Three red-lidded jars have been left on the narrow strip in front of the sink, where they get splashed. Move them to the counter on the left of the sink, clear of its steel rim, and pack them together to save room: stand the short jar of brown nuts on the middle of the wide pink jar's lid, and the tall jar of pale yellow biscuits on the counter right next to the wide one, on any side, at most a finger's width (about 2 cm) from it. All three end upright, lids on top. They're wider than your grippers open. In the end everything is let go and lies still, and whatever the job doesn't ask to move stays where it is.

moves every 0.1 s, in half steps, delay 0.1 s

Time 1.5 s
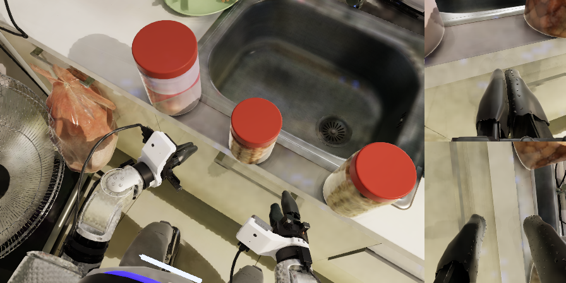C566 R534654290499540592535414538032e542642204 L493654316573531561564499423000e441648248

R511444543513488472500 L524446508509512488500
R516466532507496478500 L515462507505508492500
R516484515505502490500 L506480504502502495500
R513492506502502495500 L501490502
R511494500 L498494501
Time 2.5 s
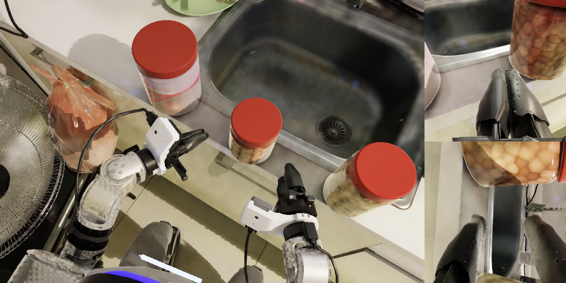C566 R535644298497532595517407532032e547642212 L498644317580522557558499419000e443648254

hold
hold
hold
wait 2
R497500520 L515500512
R494500541 L533500520
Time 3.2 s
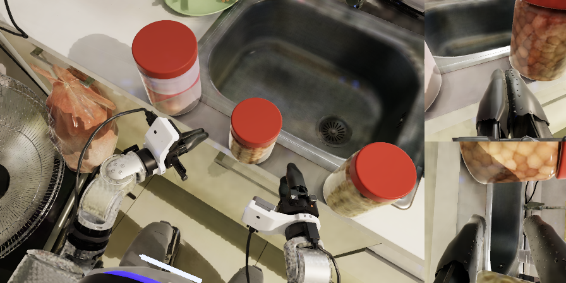C566 R535643298497532595517407532032e547642213 L498643317580521557558499419000e444648254

R490502555 L548504527
R490508555 L550510526
R489508546497502499500 L544510522
R492508537 L536508517
R489506521499498498500 L527506503499504504500
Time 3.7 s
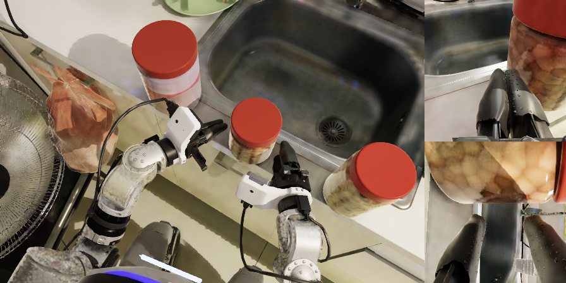C566 R533643310498531595517407531032e546644225 L508642322580520556557498418000e450647260

R486502514 L521504494499506503500
R479498508501494497500 L521502488500508500500
R479494508501492497500 L521500488499508498500
R477496506502492499500 L522498485499510498500
R475496507502490499500 L525496482499512498500
